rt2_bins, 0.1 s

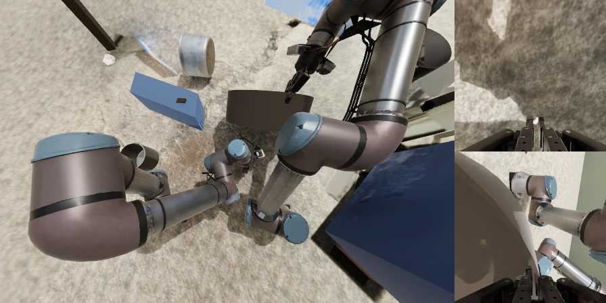R 489 -222 396, -78 41 -47, -52 -2 86, 6. L 282 -126 54, -4 -28 -96, 99 -17 0, 9. Camera 152 -31 837, 25 5 -97, 6 -100 -4

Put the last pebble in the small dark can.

0 128 128 128 128 128 128 255 126 134 141 128 128 128 254
